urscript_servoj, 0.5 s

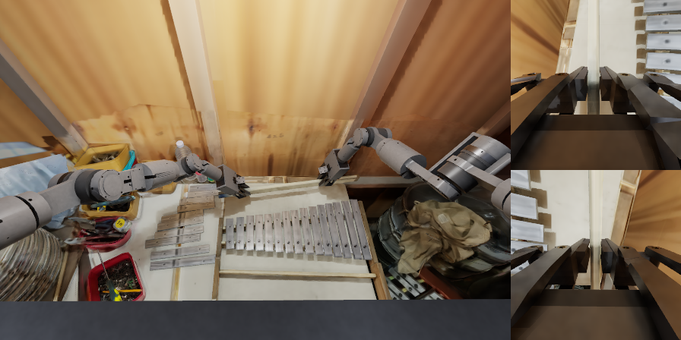R joints 150 -78 -125 -11 54 57 -94, 714 -299 106, 16 13 -98, 97 14 17, 14. L joints 31 94 65 -10 -21 -30 -84, 664 36 105, 22 -45 -86, -97 -15 -17, 14. Torso joints 122. Base. Camera 107 1 1013, 59 0 -80, 0 -100 0
servoj([2.6112, -1.3625, -2.1799, -0.1883, 0.9508, 0.9983, -1.6326]) # right
rq_move(205) # right
servoj([0.5353, 1.6400, 1.1276, -0.1810, -0.3692, -0.5240, -1.4677]) # left
rq_move(205) # left
set_torso([0.122])
set_base([0.000, 0.000, 0.0000])

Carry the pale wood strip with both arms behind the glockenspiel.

servoj([2.6231, -1.3496, -2.1769, -0.1936, 0.9515, 1.0170, -1.6380]) # right
rq_move(255) # right
servoj([0.5099, 1.6427, 1.1827, -0.1820, -0.4118, -0.5425, -1.4871]) # left
rq_move(255) # left
set_torso([0.088])
set_base([0.000, 0.000, 0.0003])
